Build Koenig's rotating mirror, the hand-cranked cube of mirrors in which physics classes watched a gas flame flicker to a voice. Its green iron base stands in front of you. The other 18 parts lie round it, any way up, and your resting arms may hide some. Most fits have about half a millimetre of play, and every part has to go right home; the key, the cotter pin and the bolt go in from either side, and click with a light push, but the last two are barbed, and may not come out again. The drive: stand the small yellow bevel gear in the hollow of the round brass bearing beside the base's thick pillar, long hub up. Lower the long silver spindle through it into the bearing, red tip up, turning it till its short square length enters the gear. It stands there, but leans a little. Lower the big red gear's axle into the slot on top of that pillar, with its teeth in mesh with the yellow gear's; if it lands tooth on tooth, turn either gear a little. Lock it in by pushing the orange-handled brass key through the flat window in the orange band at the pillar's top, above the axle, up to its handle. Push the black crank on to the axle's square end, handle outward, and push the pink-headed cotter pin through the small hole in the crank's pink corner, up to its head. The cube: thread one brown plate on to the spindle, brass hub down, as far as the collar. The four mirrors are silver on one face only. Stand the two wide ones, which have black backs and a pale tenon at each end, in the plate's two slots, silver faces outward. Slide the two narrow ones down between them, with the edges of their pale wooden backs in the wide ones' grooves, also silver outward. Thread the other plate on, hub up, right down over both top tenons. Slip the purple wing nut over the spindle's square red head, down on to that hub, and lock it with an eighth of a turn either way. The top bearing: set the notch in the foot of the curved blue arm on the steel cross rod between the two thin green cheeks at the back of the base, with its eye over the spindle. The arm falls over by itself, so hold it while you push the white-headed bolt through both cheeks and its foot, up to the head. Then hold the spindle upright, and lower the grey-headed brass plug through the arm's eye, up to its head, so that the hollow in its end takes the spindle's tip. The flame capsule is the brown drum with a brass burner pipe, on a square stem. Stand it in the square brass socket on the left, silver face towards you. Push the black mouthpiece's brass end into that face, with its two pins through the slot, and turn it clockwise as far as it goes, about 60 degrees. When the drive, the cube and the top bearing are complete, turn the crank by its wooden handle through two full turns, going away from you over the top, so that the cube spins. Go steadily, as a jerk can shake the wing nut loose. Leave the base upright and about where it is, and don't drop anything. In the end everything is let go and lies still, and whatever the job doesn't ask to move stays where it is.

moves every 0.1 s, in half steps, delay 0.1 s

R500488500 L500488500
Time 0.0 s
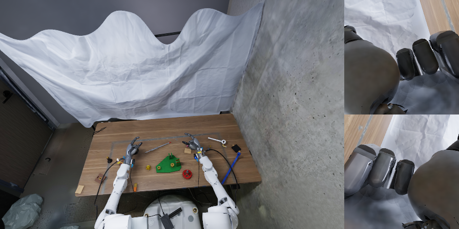C548 R516786436402500522480464409095e573768304 L426786432585484550462548579094e399767289

R500476500 L500476500
R498456494499496496460 L501456492501504504460
R494446487498492491460 L502446483500506510460
R487446474500486484480 L505448468500512518481
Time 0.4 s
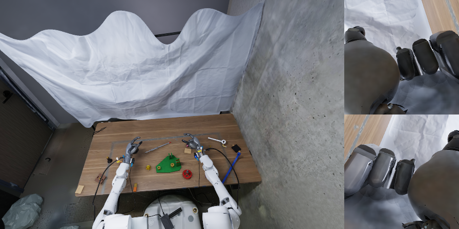C548 R515780436402503520481464409062e577766303 L426780431586485549462547580061e395765287

R482454465498482478500 L510456456497516525500
R477462456496478473500 L511464447497520528500
R476462455497476471500 L514466445498520530500
R475464456497474471500 L514470445498520532500
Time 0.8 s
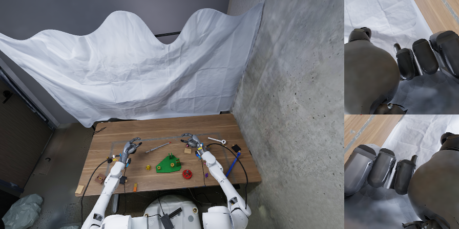C548 R512772429402518507487464408052e588759301 L428772423592501539464542583051e384757281

R476464458496474473500 L516472443498522532500
R476458461497476471500 L513470443498522532500
R476458461497476471500 L513470443498522532500
R474458459497474471500 L514470445498522532500
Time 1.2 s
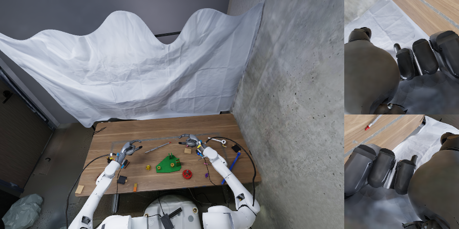C548 R507766421408537489496462408052e596750304 L431766412594522525468536588051e374745276

R474460459497474471500 L514470445498520532500
R474460462497476471500 L514470445497520534500
R474460462499476473500 L516470443495522532500
R474458462499476473500 L516470443497522531500e486458483
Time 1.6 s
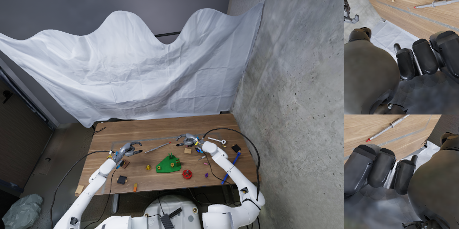C548 R502760412420553472504458409052e601739311 L434760401589543511474531591051e366731273

R474460462497476471500 L514470445498520532500e495480481
R471458461497474471500 L514464447498520530500
R471456461499474473500 L514462447500520531500
R474456465500476474500 L514468450500520531500e496486495
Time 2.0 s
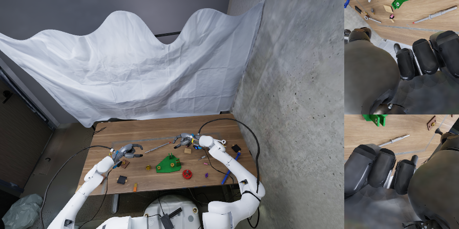C548 R497754404438566458510454412052e600730320 L437755390578562497481529594051e364723270

R475462469500480477500 L513472456500518526500e500502500
R478470476499484483500 L512472470501512517500
R481476480500486487500 L507476477501510514500
R486480483498488488500 L505482478500510513500
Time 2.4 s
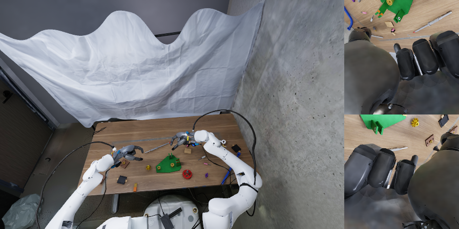C548 R494749398455573450514450414052e597723329 L439750382566574488487527595051e364721270

R487484484500490490500 L505488481499508511500e502514509
R488486489501492492500 L504490486499506511500e505522509
R491488489499494493500 L508486488501504507500
R492492491499496496500 L506488492502504506500
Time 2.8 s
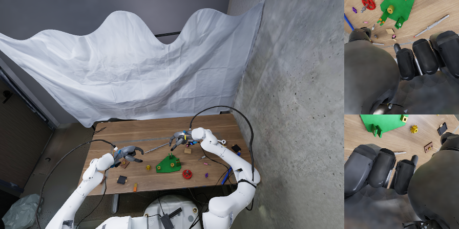C548 R492746395463576447516449416052e595720334 L439748378560579484490527596051e364722271

R494492492499496496500 L504492492501504504500
R492492491499494493500 L502492490501504507500e503514507
R492490491499494493500 L504490489501504507500e503518510
R495494497 L506490495
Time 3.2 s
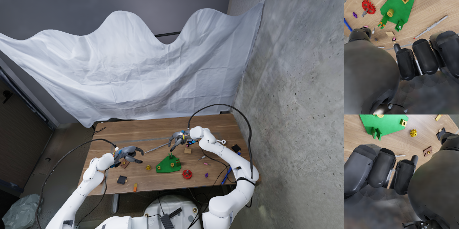C548 R490745393468577445517447417052e593718336 L440747376556581482491527596051e364723272

L503496500
hold
hold
hold
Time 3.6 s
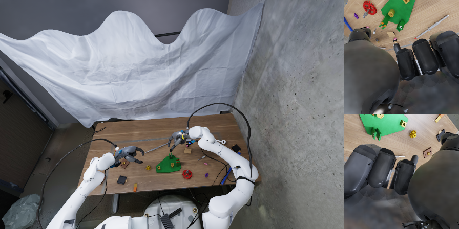C548 R490744393469577444517447417052e593717337 L440746376555582482491527596051e364724273

hold
L500512503503502500482
L498526507504502502482
L496552511504502502494
L496570514506502501500e512542490
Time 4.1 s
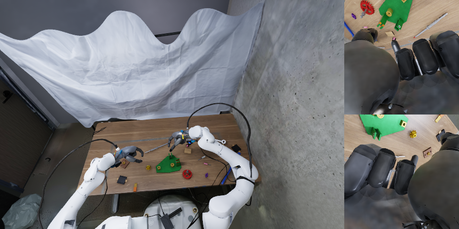C548 R490744393469577444517447417052e593717337 L440749377554583485492523597031e365726272

L498562507e514542491
L501560507503502497500
L497566515507502499500
L496574514504502499500
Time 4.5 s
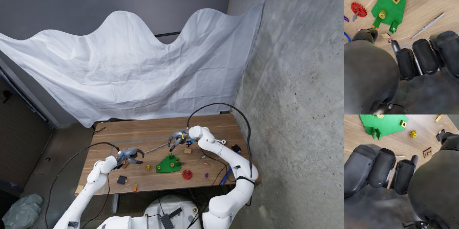C548 R490744393469577444517447417052e593717337 L439760381553584488493518598031e367732271

L497576513504504502500
L496576514506504501500
L496572514506502501500
L496574514506502501500
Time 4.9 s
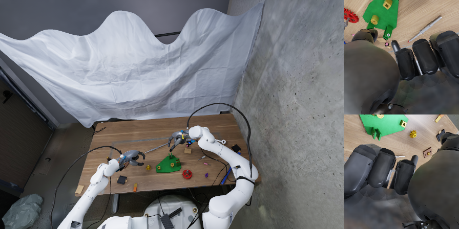C548 R490744393469577444517447417052e593717337 L438775384552585492495513599031e368735270

L497574515506502501500
L497570515506502501500
L495570517506502501500
L497572518507504499500
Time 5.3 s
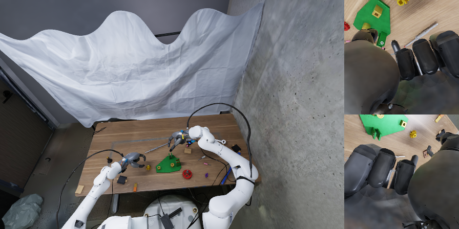C548 R490744393469577444517447417052e593717337 L437788388551586496496508600031e371740271

L495570517507502499500
L496560514506502501500
L499548511
L499538511503502500500
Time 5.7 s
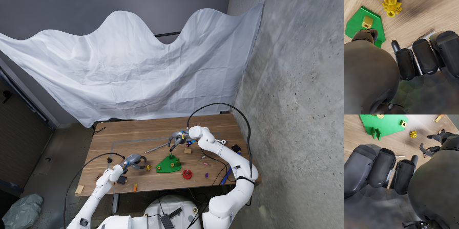C548 R490744393469577444517447417052e593717337 L436801391550587499498503600031e374745274

L499528508
L498524507503500500500
L498518504
L500516503
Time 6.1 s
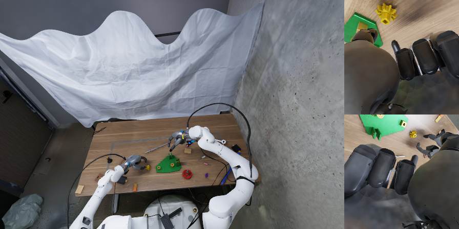C548 R490744393469577444517447417052e593717337 L436806392550587500498501600031e375748276

L500514503503500500500
L501514504
L500516503
L500512503502502499500
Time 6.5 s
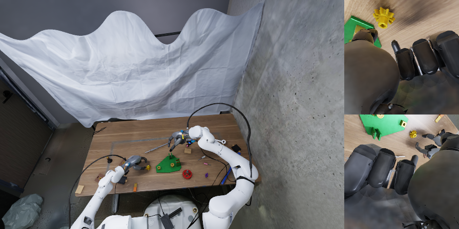C548 R490744393469577444517447417052e593717337 L435809393550587502498499600031e376749276

L498506501
hold
hold
hold
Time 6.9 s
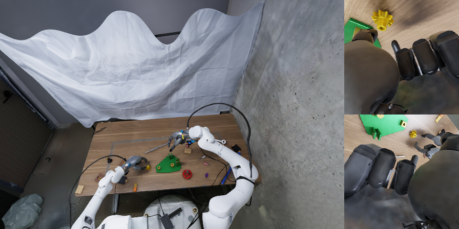C548 R490744393469577444517447417052e593717337 L435810393550587502499499600031e377750277

hold
L506506501
L508512501
L516522500
L517526502
L516520500
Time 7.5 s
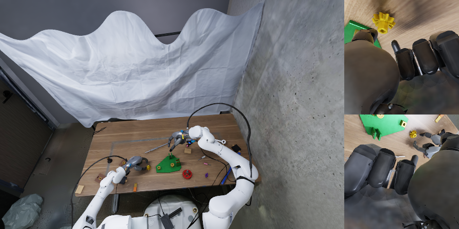C548 R490744393469577444517447417052e593717337 L437813393550587502499498600031e378751277

L511516501
L510516502
L508516501
L506512501
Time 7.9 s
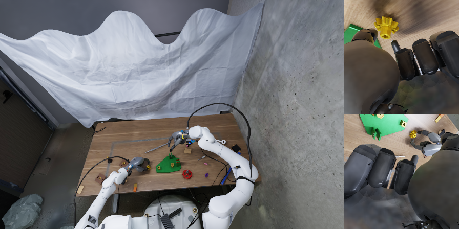C548 R490744393469577444517447417052e593717337 L440817393550587502499498600031e380753278

L504510502500498500493
L507512502500498500493
L506510501
L503508500
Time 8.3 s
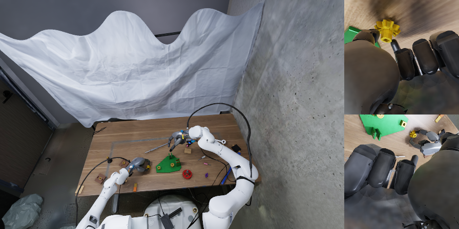C548 R490744393469577444517447417052e593717337 L441819394550587502498498600026e381754278

L501506502
L500504500500500500475
L500502500500500500475
L498500501500500500488
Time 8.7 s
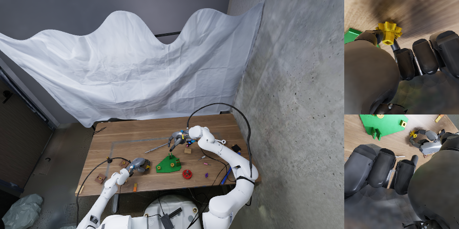C548 R490744393469577444517447417052e593717337 L441820394550587502498498600014e381755279

L498500501500500500488
L500500500500500500488
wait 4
R506514498503500503500 L500492500
R510528497505500506500 L500486500
R519554492506500508500 L503472500
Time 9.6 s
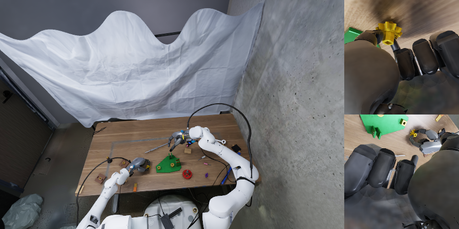C548 R490745393468578446518449416052e594718335 L442819394550587502499498600014e381755279

R525570490508500509500 L508462501498498501490
R526570487505500509500 L511462501
R526572487505500509500 L528464503498496504490
R526574487509500511500 L541468503497494505490
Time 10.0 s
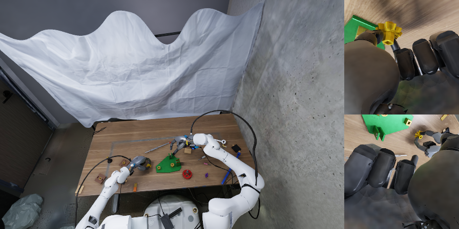C548 R494756393463578450521455413052e600723325 L444813394549587502497500600014e380754278

R529580484509500511500 L557462503497496505490
R530582483506500511500 L565470501497494505490
R531582488506502511500 L573472505498492504490
R532582489508502509500 L581472504500494503490
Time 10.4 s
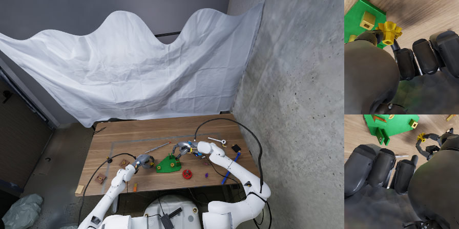C548 R499769391456579456525464410052e605727315 L453808395544590502492502600014e383757278

R531580488506502508500 L583474504501494502490
R528576487505502509500e503532462 L583476504503492500490
R526574487506500511500e497538464 L582480503502492499490
R518556490505500509500 L582482500502490499490
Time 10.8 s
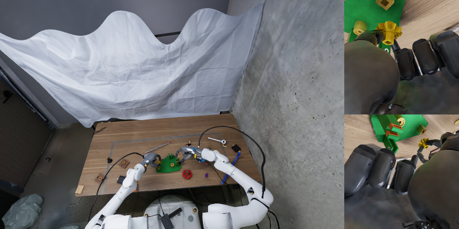C548 R504783390451578462527472408052e607730307 L468804396542591505485501599014e391763282

R514540491 L582484500503490497490
R509526495501502504500 L584486496503490495490
R505518496 L552492494502494496490
R502512496e495518491 L543502493501496494490
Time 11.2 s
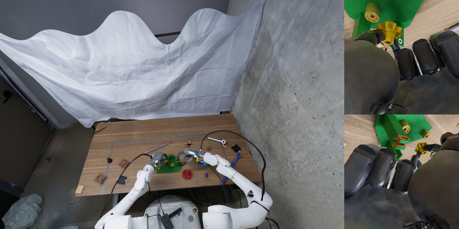C548 R506790389448577463528475407052e606734304 L482801397542590511478499598014e401768285

Re495516491 L538508500502492496490
L543512496502494496490
L536512494500496497490
L520518496
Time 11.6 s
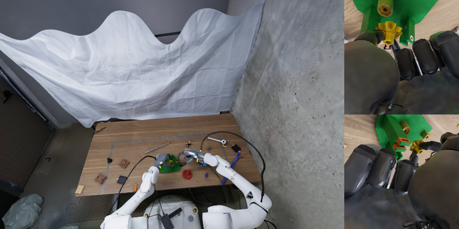C548 R506791388448577464528475407052e606736303 L489802397544589514474498596014e407771285

L515520496499498498490
L509520498
L507518497499498498490
Re495514494 L506518498
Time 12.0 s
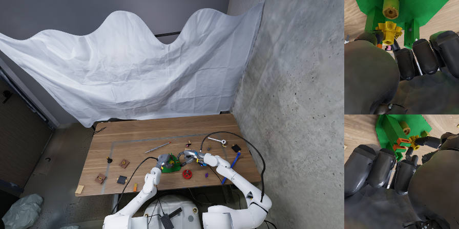C548 R506791388448577463528475407052e606736303 L492805396545588515472498596014e410772284

Re494516492 L506518498
L504520499
L503514497
L502508496
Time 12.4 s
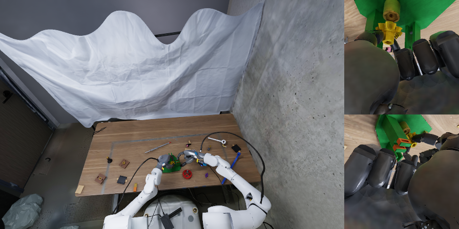C548 R506791388448577463528475407052e605738302 L493807397545588515472498596014e411773284

L502504496
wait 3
L500506500
L498508501
L497512503
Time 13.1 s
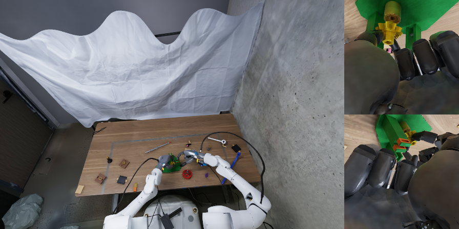C548 R507791388448577463528475407052e605738302 L493808396545588515472498596014e411773284

L497514503
L497514503
L498512501
L498508501
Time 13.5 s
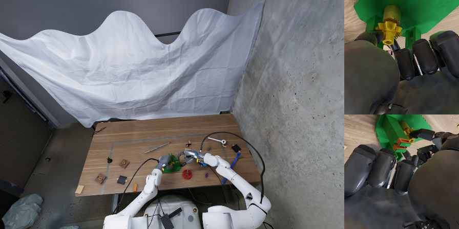C548 R507791388448577463528475407052e605738302 L493811397545588515472498596014e411773284

L497506500
L497504500
hold
hold
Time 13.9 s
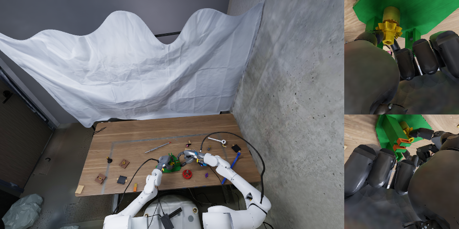C548 R507791388448577463528475407052e605738302 L493811397545588515472498596014e411773283

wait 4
L498502501500498500516
L498502501500498500516
L500502500500500500512
hold
hold
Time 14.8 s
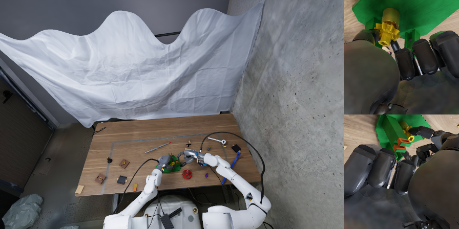C548 R507791388448577463528475407052e605738302 L493812397545588515472498596025e411773283

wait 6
L497494500
L494490499
L487476497
L479464494
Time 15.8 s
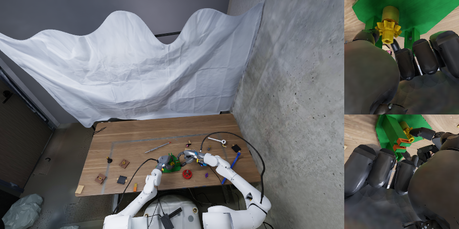C548 R507791388448577463528475407052e605738302 L492810396545588515472498596025e410773283

L471450508498498504500
L468444524498498507500
L472452551499496511500
L473466571497496515500
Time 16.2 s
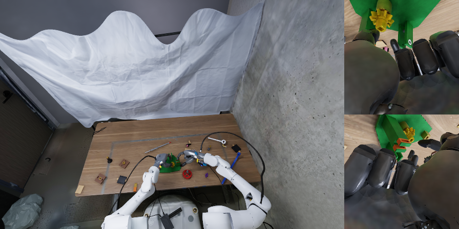C548 R507791388448577463528475407052e605738302 L487803398542590513471500596025e408771287

L483480565496496514500
L482488566496496514500
L481500569493496516500
L478502575494496518500
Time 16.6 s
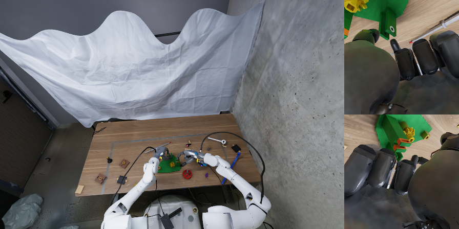C548 R507791388448577463528475407052e605738302 L483800410532594509469501595025e410768300

L475502574497496518500
L473510571495496519500
L473514568494496518500
L471516565494496518500
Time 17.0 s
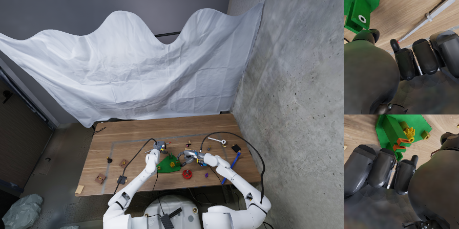C548 R507791388448577463528475407052e605738302 L477803424520598506466501594025e413762313

L466520563495494519500
L467522561495494519500
L482512538496498511500
L483512529499498508500
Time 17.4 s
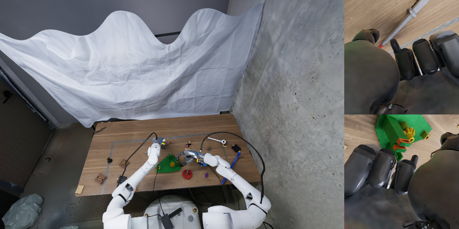C548 R507791388448577463528475407052e605738302 L471807435509600503463501593025e418757323

L481518528499496508500
L481520528498496510500
L486514524496498508500
L489510522498498507500
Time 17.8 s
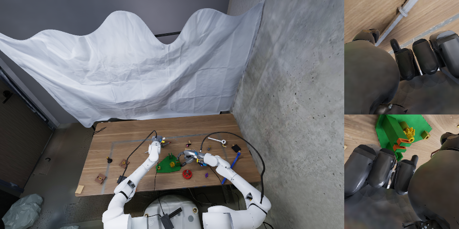C548 R507791388448577463528475407051e605738302 L467810440503600501461500592025e421754327

L493506516
L496506511500498503500
L495508509500498503500
L495508509498500504500
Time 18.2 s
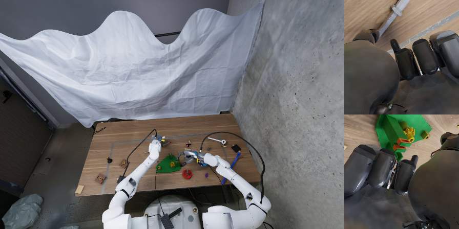C548 R507791388448577463528475407051e605738302 L465812443500600500459500591025e423752329

L493508511498500504500
L495506509
L499504506
hold
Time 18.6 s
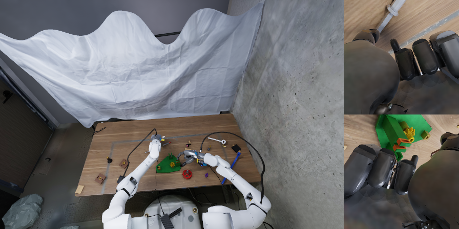C548 R507791388448577463528475407051e605738302 L463814445498600500459500591025e425751330

L506498501
L506496501
L503498500
L503498500
L503498500
L503498500
L503498500
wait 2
L503506500500498503500
L502514499
L499528498498498504500
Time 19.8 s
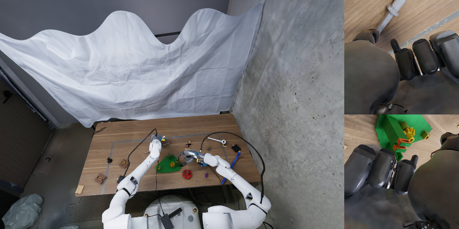C548 R507791388448577463528475407051e605738302 L464814445498600500459499591025e426751330

L494534499499496506500
L497530497
L497522497
L495522497
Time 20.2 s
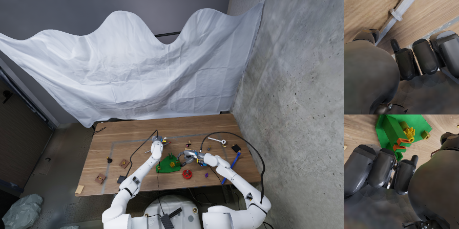C548 R507791388448577463528475407051e605738302 L464819445495600500457498590025e429751331

L496526495
L499520496
L499518496498498501490
L497520497498498501490
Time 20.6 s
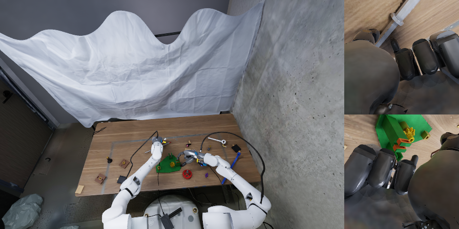C548 R507791388448577463528475407051e605738302 L464822445495600500457498590024e430751330

L499516498498500501495
L497512497
L499508498
L500506500500500500484
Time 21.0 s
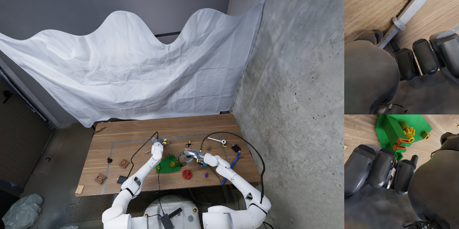C548 R507791388448577463528475407051e605738302 L463824444494600499457498590017e431751330

L500504497499500498484
L500502497499500498495
L499502498500500500495
L497504500500500500495
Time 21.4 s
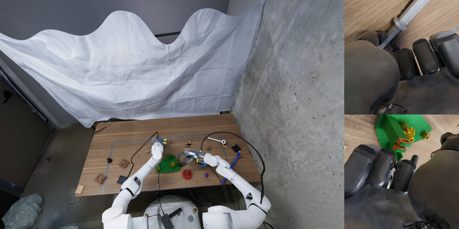C548 R507791388448577463528475407051e605738302 L464825444495600499457499590007e431751330

L497504500
L496504498
L496504498
L497504500
L497502500
L497502500
L496504498
L496504498
L497502500
L497502500
L496504498
L496504498
L497502500
L497502500
L496504498
L496504498
L497502500
L497502500
L496504498
L496504498
L497502500
L497502500
L496504498
L496504498
L497502500
R503488497499506498500 L497494500
R506476492497510497500 L496488498
R510450484493520495500 L497466497500498497495
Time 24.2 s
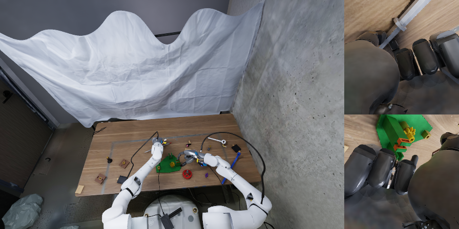C548 R507790388447577464525474407051e606736301 L464824444495600498457499590007e430751330

R515434477491528495500 L501450494503498495495
R516428469491528492500e530428458 L509442485509500482496
R516432466490528490500e519448454 L514446473510502474496
R510446471491522495500 L515452462512502467496
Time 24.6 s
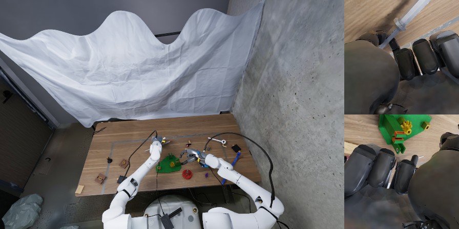C548 R510777385443576470505467406051e612723295 L465814442503600502457499591007e424754327

R505464478495514497500 L520454458512502464496
R503484487497506500500e496532483 L517456455513502461496
R498492494e493546488 L517456455513502461496
R496496498 L516456456512502464496
